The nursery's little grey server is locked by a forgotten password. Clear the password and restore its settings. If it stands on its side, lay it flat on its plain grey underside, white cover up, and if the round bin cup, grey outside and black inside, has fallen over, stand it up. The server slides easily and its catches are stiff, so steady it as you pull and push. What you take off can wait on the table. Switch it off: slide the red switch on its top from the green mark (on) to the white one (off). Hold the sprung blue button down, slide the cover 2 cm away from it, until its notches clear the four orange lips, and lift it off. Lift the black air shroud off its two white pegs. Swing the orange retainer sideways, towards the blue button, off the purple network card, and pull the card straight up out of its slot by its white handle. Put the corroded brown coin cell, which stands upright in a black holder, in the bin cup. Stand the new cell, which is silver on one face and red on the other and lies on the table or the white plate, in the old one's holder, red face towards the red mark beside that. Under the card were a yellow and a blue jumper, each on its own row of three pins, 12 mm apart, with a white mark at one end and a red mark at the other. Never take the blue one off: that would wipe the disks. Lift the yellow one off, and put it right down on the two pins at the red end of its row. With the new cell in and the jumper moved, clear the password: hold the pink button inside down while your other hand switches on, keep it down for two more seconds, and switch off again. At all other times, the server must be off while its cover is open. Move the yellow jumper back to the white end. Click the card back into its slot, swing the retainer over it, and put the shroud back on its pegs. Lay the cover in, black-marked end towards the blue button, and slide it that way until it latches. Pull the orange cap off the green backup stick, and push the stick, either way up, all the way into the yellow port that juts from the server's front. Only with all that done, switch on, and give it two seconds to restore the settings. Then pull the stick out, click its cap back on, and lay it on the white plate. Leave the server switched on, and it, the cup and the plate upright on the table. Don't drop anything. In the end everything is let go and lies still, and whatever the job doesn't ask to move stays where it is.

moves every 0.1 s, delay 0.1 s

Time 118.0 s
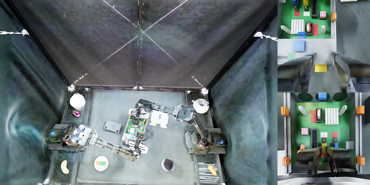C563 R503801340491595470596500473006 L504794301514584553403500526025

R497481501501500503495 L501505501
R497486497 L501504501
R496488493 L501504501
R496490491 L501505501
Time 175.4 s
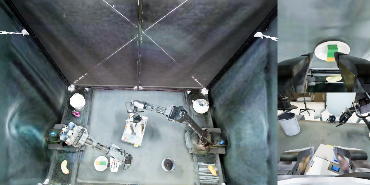C563 R504781310513543411599499514044 L453797270455589500503501600037

hold
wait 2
L488504493
L479507487
L482505488
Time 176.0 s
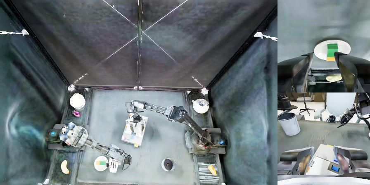C563 R504781310513543411599499514044 L449799268454589501503501600037

L485503489
L487503491
L488504492
L493501494
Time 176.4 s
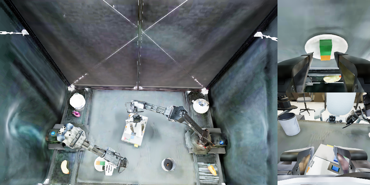C563 R504781310513543411599499514044 L443801264454589501504501600037

L497501498499500498500
L500501500499499497500
L501503499499499497500
L501504499499499497500
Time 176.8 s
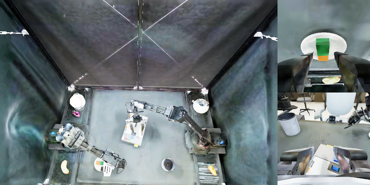C563 R504781310513543411599499514044 L442803264455589501504501600037

L501505500
L501506500500500500500
L501506500
L501508499501500501500
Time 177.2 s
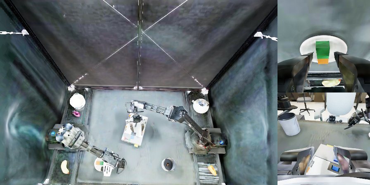C563 R504781310513543411599499514044 L442805264455589501504501600037

L502507499
L502504499
L503501499
L504500499
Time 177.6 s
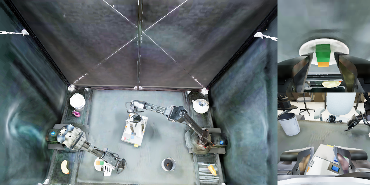C563 R504781310513543411599499514044 L442806264455589501504501600037

L503500499
L503500499
L503499499
L503500499
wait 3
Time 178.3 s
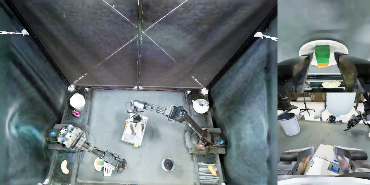C563 R504781310513543411599499514044 L442806264455589501504501600037

hold
L500500500500500500473
L500500501500499500473
L500500500500499500485
L499500500500500500487
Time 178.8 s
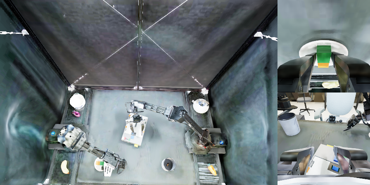C563 R504781310513543411599499514044 L442806264455589501504501600024

L499500500500500500487
L500500501500500500487
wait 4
L500486500
L500473500
L507466503500504500490
L515467505500507499490
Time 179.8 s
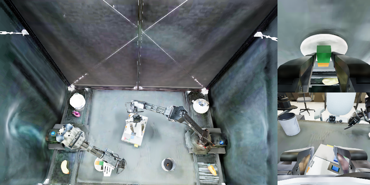C563 R504781310513543411599499514044 L442800264454589502505500600024

L524474510500514499490
L533479515499518499490
L537484517500520499490
L538486518501520500490
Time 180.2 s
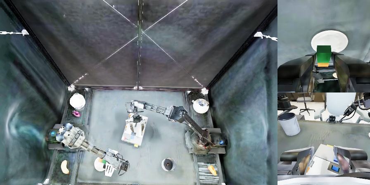C563 R504781310513543411599499514044 L453792268457589512529501596024

L538487518501521500490
L538486518500521500490
L538486519500520499490
L538486519501520499490
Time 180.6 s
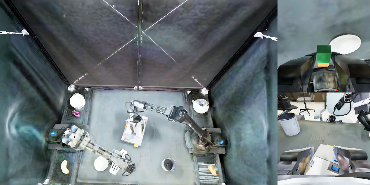C563 R504781310513543411599499514044 L464789273461589522552501586024

L538485519501520499490
L538485519501520499490
L539485519501520499490
L539486519501520499490
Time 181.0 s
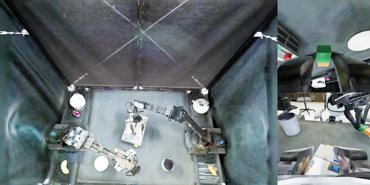C563 R504781310513543411599499514044 L477785279469589532573501569024

L538488520501520499490
L538489519500520498490
L539491519500520498490
L539493520500520498490
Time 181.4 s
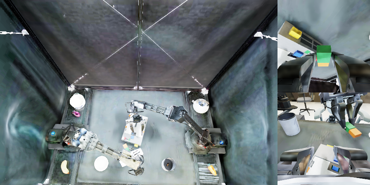C563 R504781310513543411599499514044 L489782284478589539589501546024

L539494520500520498490
L538494519500520498490
L526494514501512498490
L522494514501509498490
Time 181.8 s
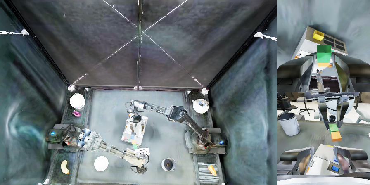C563 R504781310513543411599499514044 L501782290488589543597501524024

L521494516500510498490
L516494514500508498490
L509494517500503498490
L504495517
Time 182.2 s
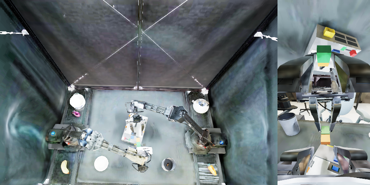C563 R504781310513543411599499514044 L506782294493589544599501515024

L501494516
L500492513
L500489511
L500489511
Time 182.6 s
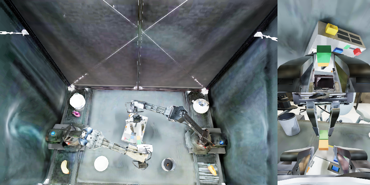C563 R504781310513543411599499514044 L505784297492589544599502515024

L500488512
L500489513
L499489514
L500489510
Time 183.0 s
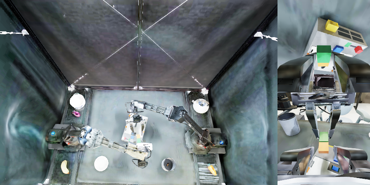C563 R504781310513543411599499514044 L505784300492589544599502515024

L500489507
L501489505
L501489504
L501489504
L500489504
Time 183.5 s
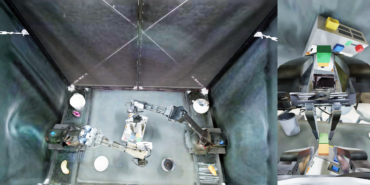C563 R504781310513543411599499514044 L505783300492589544599501515024

L500492504
L500495503
L500498502
hold
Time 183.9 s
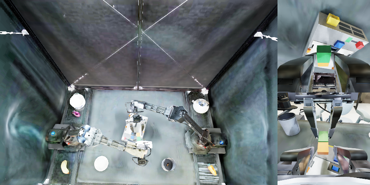C563 R504781310513543411599499514044 L505781302493590544599500515024

hold
hold
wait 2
R501500499500500500465
R501500499500500500465
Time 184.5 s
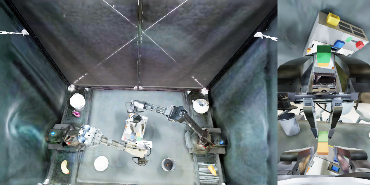C563 R504781310513543411599499514031 L505781302493590544599500515024

R500500500500500500479
R500500500500500500486
R500500500500500500486
R500500500500500500486
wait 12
R500500503 L500500496
R500501507501502500490 L500500492499501499490
R499501510 L500501489499502499490
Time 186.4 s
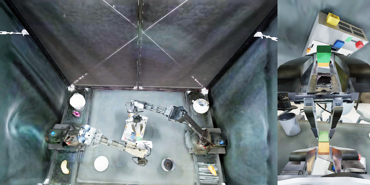C563 R504780310514543411599499514024 L505781301493590544599500515024

R499501512501503500490 L500501487499503500490
R499501513501504501490 L499501486499503500490
R498501515501504501490 L500501483498503499490
R498501518501505501490 L500502480498504500490
R498502520501505501490 L500502479498504499490
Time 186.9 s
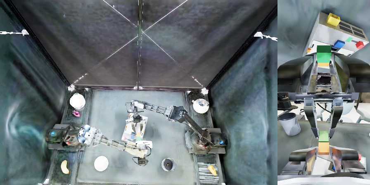C563 R505781310513543411599498514024 L505781301494590543599499515024

R499501519501505501490 L500501480498504499490
R500501511 L499501488
R499500504 L497501495
L497501498
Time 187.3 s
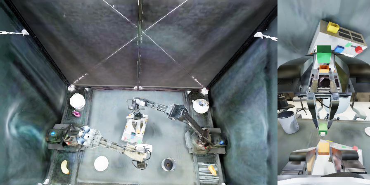C563 R504781315508544410600499509024 L506781296497590543599498511024

L497501498
L497501498
L498501498
L497500499
L498500499
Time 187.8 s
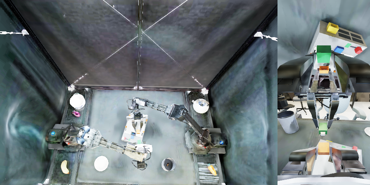C563 R504781315508544411600499509024 L506781296497591542599498511024

hold
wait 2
R505505513502502499490 L495505492501505501490
R509508527504504500490 L491510483501510501490
R512509539505506500490 L489514476501513500490
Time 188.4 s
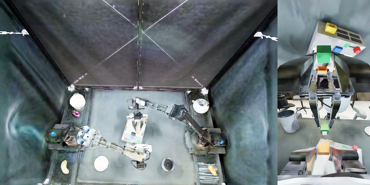C563 R505782318508546412600499508024 L504782294497590543600499507024

R510506531503505499490 L493509481500510500490
R509507529503504499490 L493509482501510500490
R510510529504504500490 L492511484501511500490
R511513534505505500490 L490514480501513500490
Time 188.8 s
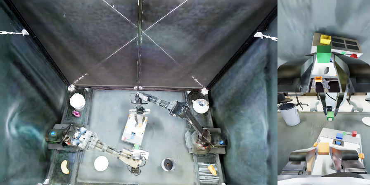C563 R508784330503550414600499503024 L501786288503590543600499495024

R509511527504504500490 L493510483501510500490
R506511516502503499490 L492516481501510500490
R503512507 L490521481501512500490
R502513503 L491522483501511500490
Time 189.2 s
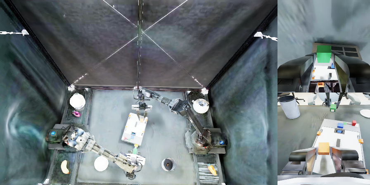C563 R510786338499554416600500498024 L498791281509590543598499482024

R502514502 L494522488501508500490
R501514501 L498521497500504500490
R501513500 L500521503
R501513500 L501518507
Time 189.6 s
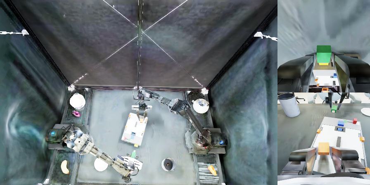C563 R510789338499554416600500499024 L496796277513590542596498474024

R501513500 L502516511
R502513500 L502515513
R502513500 L502514513
R502514500 L501513510
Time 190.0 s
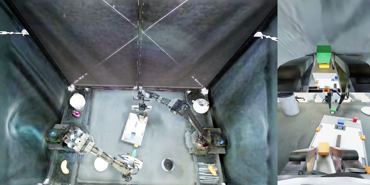C563 R510790338499554416600500499024 L497798279514590541597497474024

R502515501 L500511506
R501515501 L500510505
R501513501 L499510504
R501509501 L500509505
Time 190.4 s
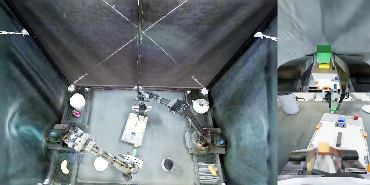C563 R510793338499554416600500499024 L497799280514590541597497474024

R501508501 L500509504
R501508501 L500507504
R501508501 L500504503
R501507501 L500502501
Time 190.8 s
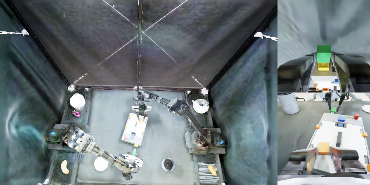C563 R510793338499553415600500499024 L497801281512590542597499475024

R502507501
R502507500
R501507501
R501507501
R502507501 L500500505
R501506501 L502499509
R501506501 L503498511
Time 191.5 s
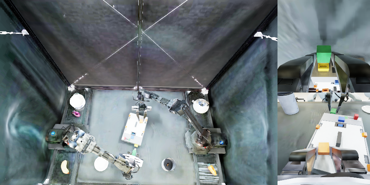C563 R510793338499553415600500499024 L497802283512590543597500475024

R502507500 L503497510
R501507501 L502497508
R502507500 L503496509
R501506501 L504495511
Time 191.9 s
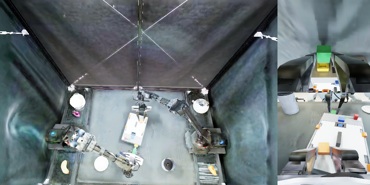C563 R510793338499553415600500499024 L497802284512590542596500474024

R501507501 L504494514
R501506501 L504494514
R501506500 L504493513
R501506499 L504493512
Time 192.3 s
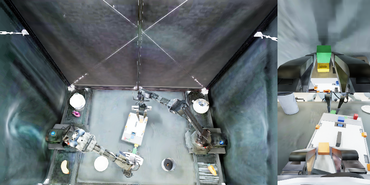C563 R510793339499553415600500498024 L498802284512590542596500473024

R502506499 L503494512
R502506499 L503494511
R502506499 L503494511
R501506498 L503494511
R501506497 L503495509
R501506496 L502496507
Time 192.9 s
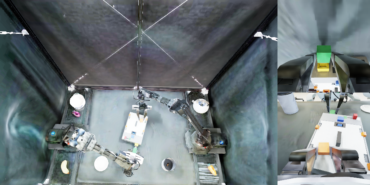C563 R510793340498553415600500497024 L498802285512590542596499473024

R501506496 L502496507
R501506496 L502496506
R500507495 L501496503
R500508494 L501497500
R500508494 L501497500
R500508494 L500497497
R500508494 L500497494
R500508494 L501496493
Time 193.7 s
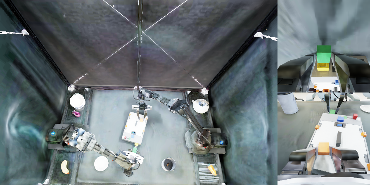C563 R510793340497553415600500497024 L498802286511590542597500474024

R500508494 L501497494
R500508494 L502498493
R500508494 L502498492
R500508494 L502498491
R500508494 L501499491
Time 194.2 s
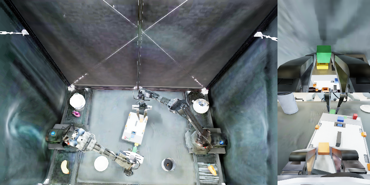C563 R510793340497553415600500497024 L498801287511590543597500475024

R500508494 L500500491
R500508494 L499500491
R500508494 L500500492
R500508494 L499501493
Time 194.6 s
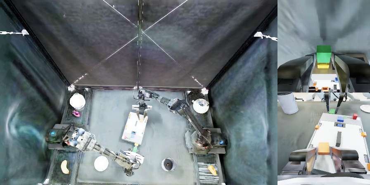C563 R510793340497553415600500497024 L498801286512590543597499475024

R500508494 L499501496
R500508494 L499501498
R500508494
R500508494
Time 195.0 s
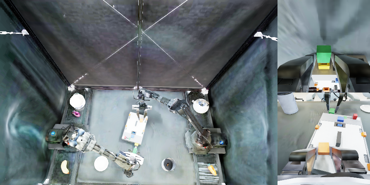C563 R510793340497553415600500497024 L498800285512590542597499475024

R500508494 L500501503501499501490
R500508494 L500502506
R500508494 L501502508500500502490
R500508494 L502501510
R500508494 L502502512
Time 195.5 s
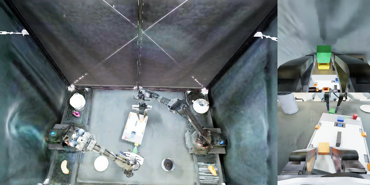C563 R510793340497553415600500497024 L498801285511590542597500475024

R500508494 L503501513
R500508494 L502501511
R500508494 L501501508
R500508494 L501501507
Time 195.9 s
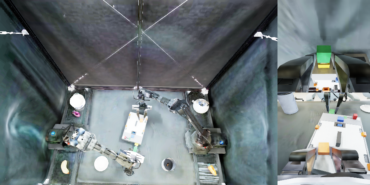C563 R510793340497553415600500497024 L499801287511590542597500475024

R500508494 L500501507
R500508494 L500501507
R500508494 L500501507
R500508494 L500501506
R500508494 L500501505
R500508494 L500501505
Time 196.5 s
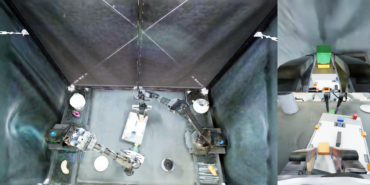C563 R510793340497553415600500497024 L499801287511590542597501474024

R500508493 L501500508501499501490
R500508492 L502500511
R500508491 L501500512
R500508491 L501500511501498501490
R500508491 L501500509
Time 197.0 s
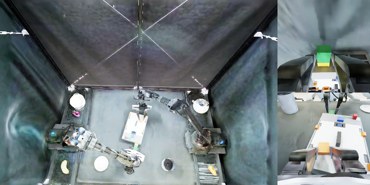C563 R510793340497553415600500497024 L499801289510590543597501475024

R500508491 L501500511
R500508491 L501500510
R500508491 L501500510
R500508491 L501500510
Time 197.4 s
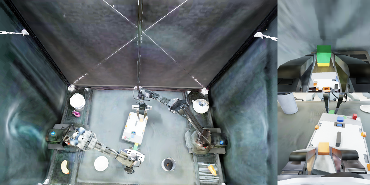C563 R510793340497553415600500497024 L499801289510590543597502474024

R500508491 L501500510
R500508491 L501500510
R500508491 L501500510
R500508491 L501500510
R500508491 L501500510
R500508492 L500500507
R500508492 L500500505501499500490
R498501496 L499500502
R497495501 L499500500
R498480500
R499467500
R499471498 L498501498
